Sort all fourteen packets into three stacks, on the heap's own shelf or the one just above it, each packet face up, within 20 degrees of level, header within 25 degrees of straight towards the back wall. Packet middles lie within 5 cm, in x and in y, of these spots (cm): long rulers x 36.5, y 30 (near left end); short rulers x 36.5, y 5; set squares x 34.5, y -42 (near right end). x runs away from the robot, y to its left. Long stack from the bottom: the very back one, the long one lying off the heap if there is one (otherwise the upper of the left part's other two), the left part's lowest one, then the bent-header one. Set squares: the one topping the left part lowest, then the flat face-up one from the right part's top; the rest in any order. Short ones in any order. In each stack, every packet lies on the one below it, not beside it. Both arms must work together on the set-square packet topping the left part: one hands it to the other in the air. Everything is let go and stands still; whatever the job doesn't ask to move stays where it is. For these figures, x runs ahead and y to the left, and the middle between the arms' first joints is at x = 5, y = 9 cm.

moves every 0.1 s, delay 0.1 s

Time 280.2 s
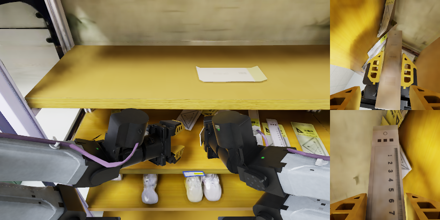C541 R532607353488539592507592462034 L510600337577531555501413549046

R526514495500491476490 L477498466511521507500
R520513495499491480490 L481505470508518508500
R518512496499491480490 L482504465509519508500
R517512496499490479490 L482504462509521509500
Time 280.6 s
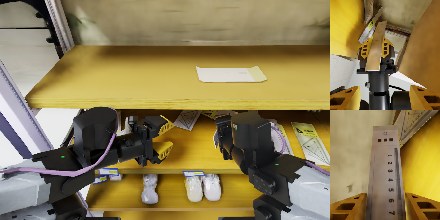C541 R542607354494536593524591466034 L502591330585521549504406533046

R515513496499491482490 L484509466506518509500
R516511496499491480490 L485503462507519507500
R516508497499490479490 L487500458508521507500
R515507498499491481490 L487496461507518506500
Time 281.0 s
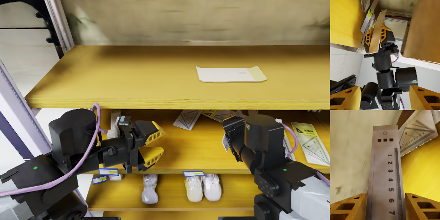C541 R550608354499536593541585468034 L497589323590519540511403521046

R514508497498491481490 L488483461511517504500
R512507498498490481490 L488477461512517503500
R512506498498491483490 L488477465513515502500
R512505499498490482490 L490470473514512502500
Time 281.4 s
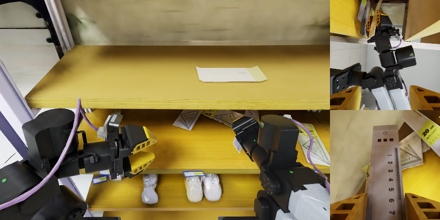C541 R559608354505535594557576469034 L492583314593517532515401507046

R512504500498489481490 L494466478516510502500
R511503501498490483490 L495464483516508501500
R509502502499489483490 L497464493515504501500
R508499504500489483490 L498465503514501502500
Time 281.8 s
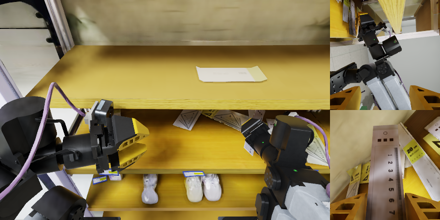C541 R566609353509537592569565467034 L490573310595512530515402490046

R511494505503489482490 L500462508515500502500
R512493506503489482490 L499459515516498501500
R514492506504489481490 L499457519518496501500
R513492507504488481490 L498455522520495501500
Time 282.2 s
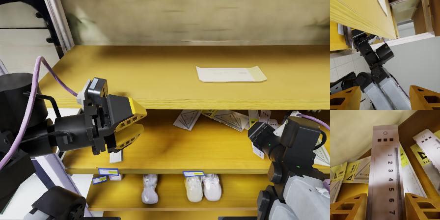C541 R573612353512540591579551467034 L489563314593510534518404480046

R506489507505489485490 L499465514516498500500
R505489507506489485490 L496468520517495501500
R508489506506489484490 L495469524517494502500
R515491504505490483490 L494464531518492503500
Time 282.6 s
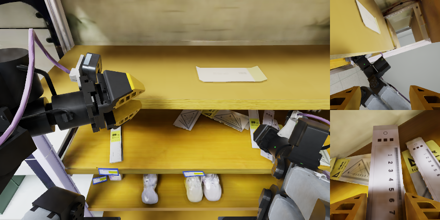C541 R579613353513540591588537471034 L488553322590507542521407469046

R508493504504491487490 L496469522515495502500
R506492507503490487490 L494475525515494503500
R508491508503490486490 L491479530516493504500
R514492509502491485490 L488478540517491505500
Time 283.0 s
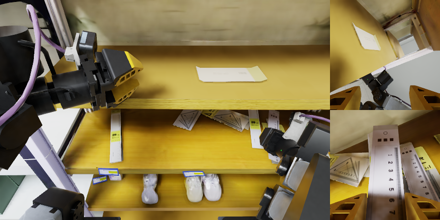C541 R584615352514542590593526473034 L486547331587505549526411462046

R511489509503492488490 L492482528514494504500
R511485513503492488490 L492486527514496504500
R513484516503492488490 L491489528516497505500
R516488517500493489490 L489493537516495506500
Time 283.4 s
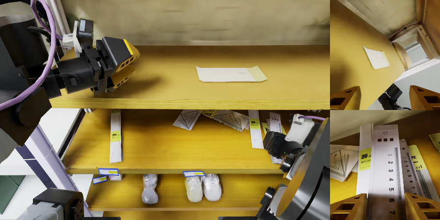C541 R588618352515546588595517475034 L483546342582504557534416458046

R512490514501494491490 L494495527513498505500
R512492513500495491490 L498493512510501503500
R514496514498495492490 L499490500509502502500
R514497514498496493490 L500492497507502501500
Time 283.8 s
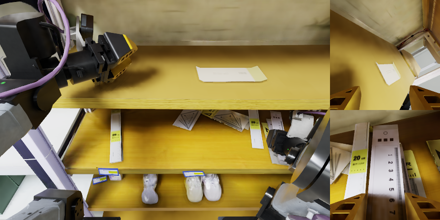C541 R591619355514549586597509479034 L480547352579504561539420455046

R513496512499498494490 L501493496506502501500
R510497509499499495490 L501495496505502501500
R510497509499499496490 L501497496503502501500
R508495509500499496490 L500498497
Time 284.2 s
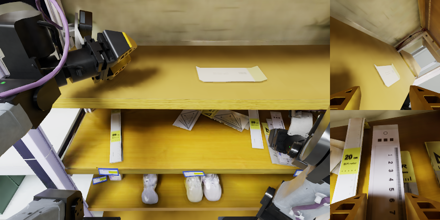C541 R594621357515552584598504481034 L480545352579502561539422452046

R506495507 L500499497
R504501505500499499490 L500499498
R503506505498499500490
R502505505
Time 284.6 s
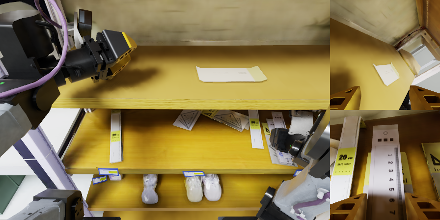C541 R595622357516554583598502480034 L480545351580501560539423450046

R503502507499499500490
R503500508
R502502508499499500490
R502501507
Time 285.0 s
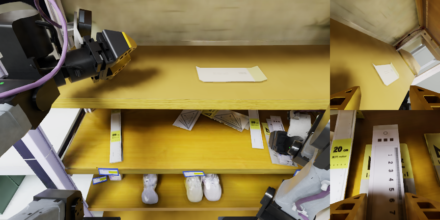C541 R595625357515558580598502480034 L480545351580501560539423450046

R502499508
R502500507
R502500507503498499490
R502500508503498498490
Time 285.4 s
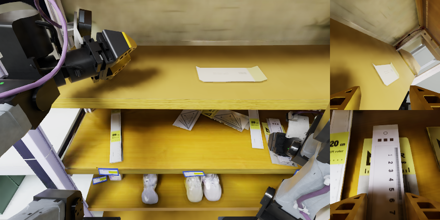C541 R595627357515559579598502480034 L480545351580501560539423450046

R501500506503498499490
R500499505
R499499504
R498500503
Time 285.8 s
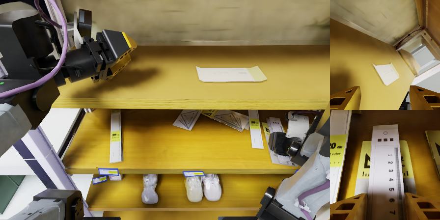C541 R596627358516558580598501480034 L480545351580501560539423450046

R498500503
R498500503
R498499503
R497500502
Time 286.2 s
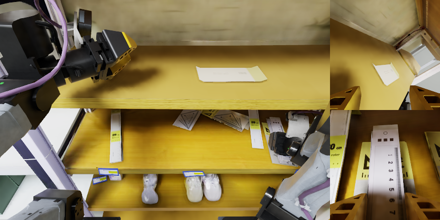C541 R596627358516557580598500480034 L480545351580501560539423450046

R497500502
R497500501
R497500501
R498500501
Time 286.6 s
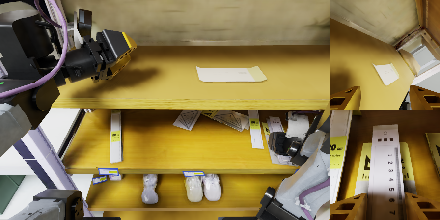C541 R596627358515557581598500481034 L480545351580502560539423450046

hold
hold
hold
hold
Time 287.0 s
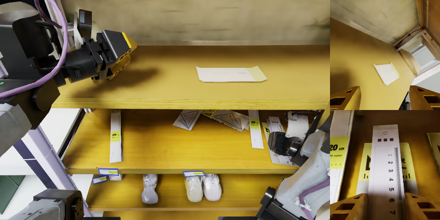C541 R596627358515557581598501482034 L480545351580502560539423450046

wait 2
R500500500500501500521
R500500500500501500521
R501500500500501500514
R502500499
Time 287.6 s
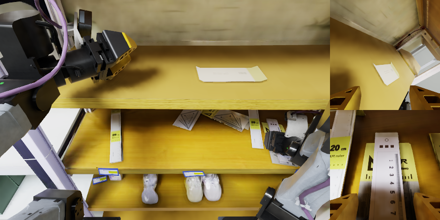C541 R595627359514557581598501482053 L480545351580502560539423450046

R502500499
R502500499
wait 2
R501503499
R501506499
R501506499
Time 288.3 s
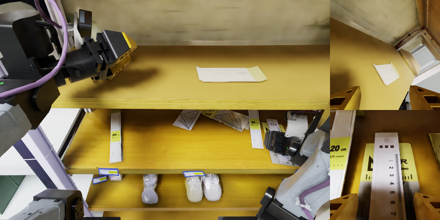C541 R595628359514557581598502482054 L480545351580502560539423450046

R500506498
R500505498
R500506497
R500507497
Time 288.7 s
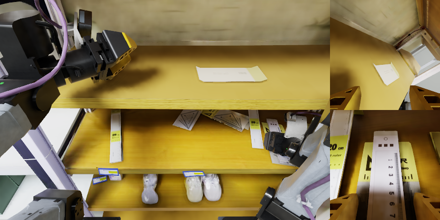C541 R596629359514557581598502482054 L480545351580502560539423450046

R499505497
R499504497
R499504497
R499504497
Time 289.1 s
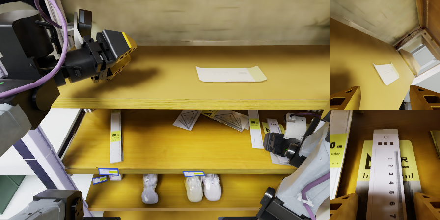C541 R596630359514556581598501482054 L480545351580502560539423450046

R499503497
R499504497
R499503497
R499503497
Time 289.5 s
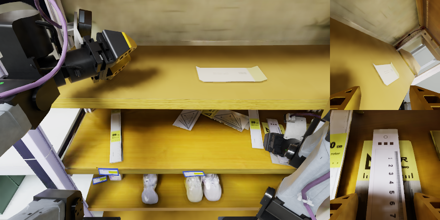C541 R596630359515556582598501482054 L480545351580502560539423450046

R499503498
R499503498
R499503498
R499503498
R499503498
R499503498
R499503498
R499503498
R499503498
R499502498
R499502498
R499503498
R499503498
R499502499
R499502499
R499502499
R499502499
R499502499
R499502499
R499502499
R499502499
R499502499
R499502499499500499500
R499501499499500499490
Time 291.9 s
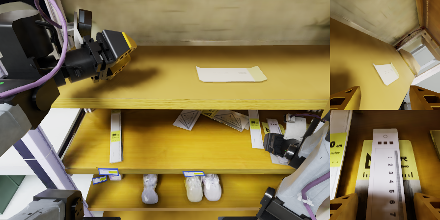C541 R596630359515556582598501481054 L480545351580502560539423450046

R499501499499500500490
R499501499499500500494
hold
hold
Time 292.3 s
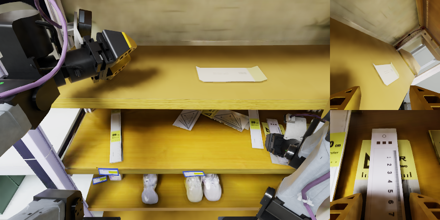C541 R596630359516556581598500481044 L480545351580502560539423450046

hold
R499500500500500500491
R499500500499500500491
R499500500499500500494
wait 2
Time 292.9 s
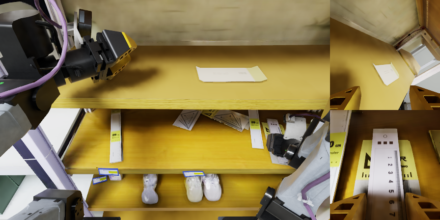C541 R596630359516556581598500481036 L480545351580502560539423450046

hold
R500500500500500500487
R500500500500500500487
R500500500500500500488
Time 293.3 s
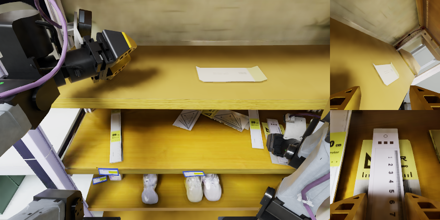C541 R596630359516556581598500481035 L480545351580502560539423450046

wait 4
R500496500
R500492500
R500488501502500500490
R501484502504499500490
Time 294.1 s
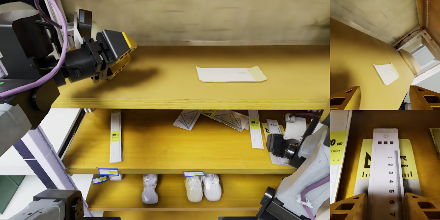C541 R595630358515558580598501481035 L480545351580502560539423450046

R503481504506499499490
R504477505508500499490
R504477508509499498490
R505478509510499497490
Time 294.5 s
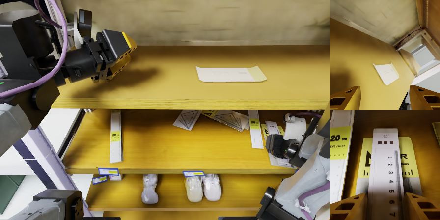C541 R594629356514560579598502481035 L480545351580502560539423450046

R507478511510499497490
R507478511510499496490
R507478511510499496490
R507478511510499496490
R507478511510499496490
R507479511510499496490
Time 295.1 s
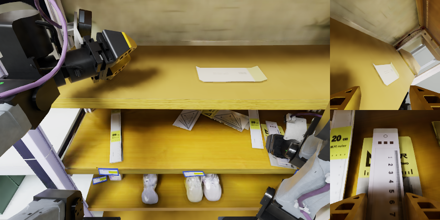C541 R594629356514560579598504480035 L480545351580502560539423450046

R506481510509499495490
R506484509507499495490
R505487507505499495490
R504491505503499497490
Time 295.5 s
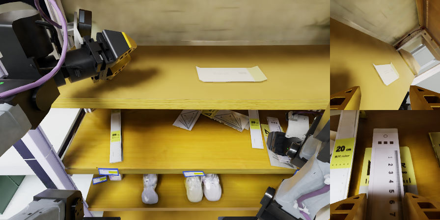C541 R594626358514555582598504481035 L480545351580502560539423450046

R504495504502500498490
R503497503
R503498502
R502500501
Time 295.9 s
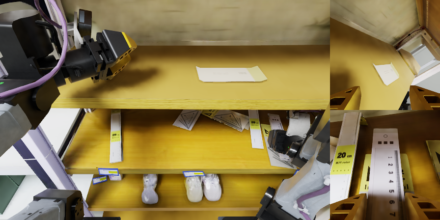C541 R595624359514553584598502482035 L480545351580502560539423450046

hold
hold
R500498498501500499490
R499496495
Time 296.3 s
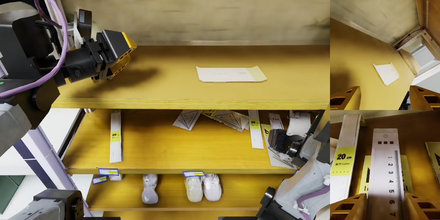C541 R595624359515552584598502481035 L480545351580502560539423450046

R496491490504500499490
R491488486506499500490
R483491481506498501490
R476495479505497502490
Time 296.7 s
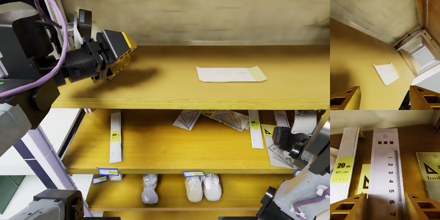C541 R597618357518545587598499480035 L480545351580502560539423450046

R468498481504496503490
R464502483502496505490
R456509487499494508490
R449515491495493510490
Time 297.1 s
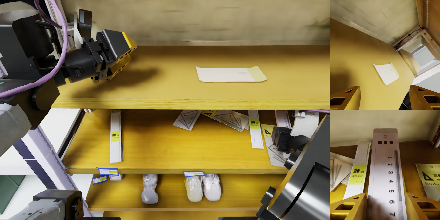C541 R590610354517534592598496483035 L480545351580502560539423450046

R460522492492496510490
R465527491489499510490
R467531491486501509490
R468530492486501507490
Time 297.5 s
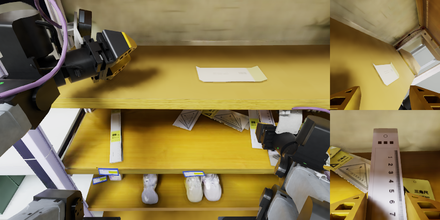C541 R576607354505532595600499495035 L480545351580502560539423450046

R469525491488502505490
R472525490489505504490
R480524490490506503490
R482521490491508502490
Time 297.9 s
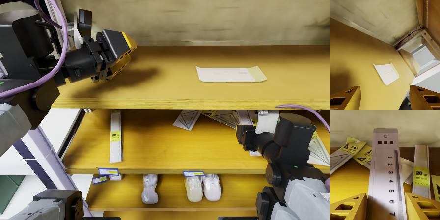C541 R560607354494535593600502506035 L480545351580502560539423450046

R483521490491510502490
R488520491491508501490
R489517492491510501490
R489515493491512500490
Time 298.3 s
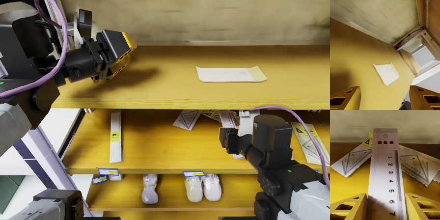C541 R549609353490538592599505509035 L480545351580502560539423450046

R486512493492509499490
R485506495494510498490
R487501497495513497490
R485501497496511497490
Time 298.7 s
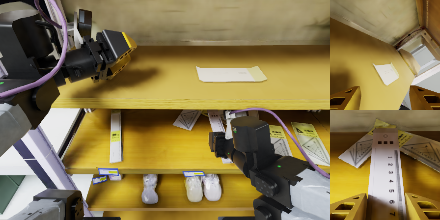C541 R539613350489547588599506510035 L480545351580502560539423450046

R483500497498510496490
R482499498500511496490
R482496499501510496490
R479495502502509497490
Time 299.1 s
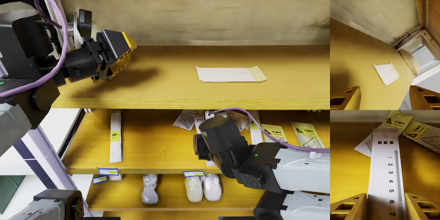C541 R529614348489552585599504510035 L480545351580502560539423450046

R479499503503509496490
R483498503504508497490
R480500507505507497490
R479501511505507498490
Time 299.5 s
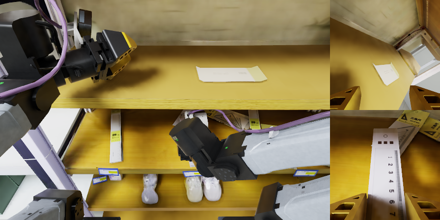C541 R517615348491555583600501510035 L480545351580502560539423450046

R475505515505506498490
R476507518505505498490
R482508519506505498490
R486509519506505498490
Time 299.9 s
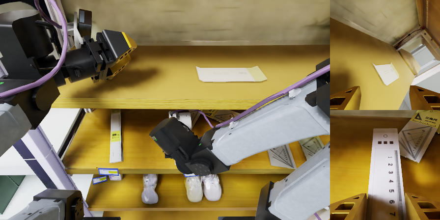C541 R507619352492555583600501509035 L480545351580502560539423450046

R492507517505505498490
R495505515505504497490
R500504513505504497490
R502505512504504496490
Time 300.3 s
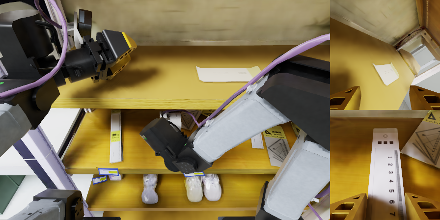C541 R500622357491553584600504508035 L480545351580502560539423450046

R506505508503504495490
R507503505502503494490
R508507502500503494490
R509514501498503493490
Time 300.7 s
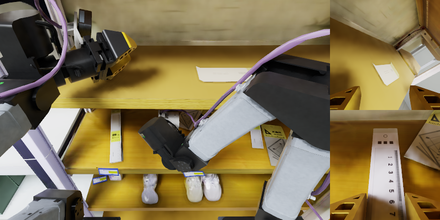C541 R499622359491552585600505508035 L480545351580502560539423450046

R509514501498503493490
R510517499496502493490
R509516499496502494490
R509517499496502494490
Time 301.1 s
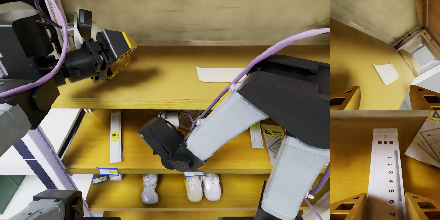C541 R499624359492554584600504507035 L480545351580502560539423450046

R509516498496502494490
R510515498497503494490
R510514498498503495490
R511515498499503494490
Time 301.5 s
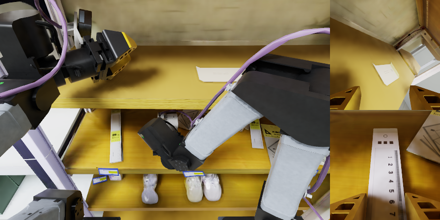C541 R499626359491556583600504508035 L480545351580502560539423450046

R511516498499503495490
R511513499500503495490
R511511498500503495490
R512509498499503495490
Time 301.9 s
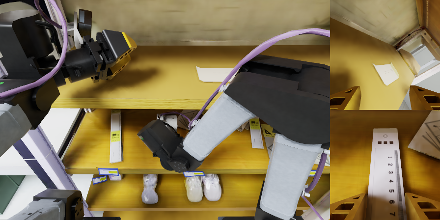C541 R499628359491556582600503508035 L480545351580502560539423450046

R512510498499503495490
R512510497499503494490
R512510497499503494490
R512508497500503495490
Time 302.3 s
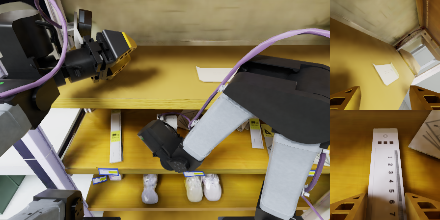C541 R499629360492557582600503508035 L480545351580502560539423450046

R511506498500503495490
R510504498500503496490
R509504498500502496490
R508504497499501496490
